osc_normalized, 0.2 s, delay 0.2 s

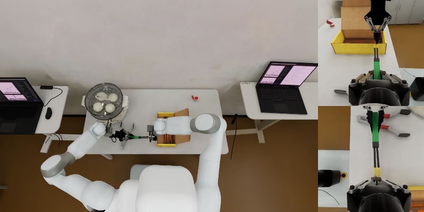R 411 48 98, 0 23 -97, 100 3 1, 0. L 408 186 104, 3 -79 -61, -100 -4 0, 18. Camera 58 -16 1413, 43 1 -90, 3 -100 0

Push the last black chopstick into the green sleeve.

[0.107, -0.083, 0.092, 0.040, -0.036, -0.086, 0.09, 0.001, -0.006, 0.004, 0.000, 0.000, 0.000, 1.00]
